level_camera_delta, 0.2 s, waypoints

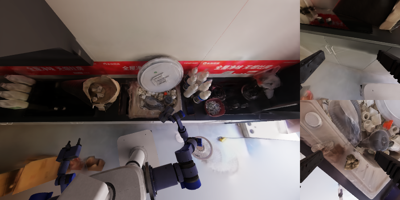R 134 966 173, -9 93 37, 63 -23 74, 82. L -674 936 -97, -21 53 82, 97 0 25, 82. Base. Head -28 47. Camera 1050, 0 96 29, 100 0 0

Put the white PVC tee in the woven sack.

R494499507498495500500 L500500500500500500500
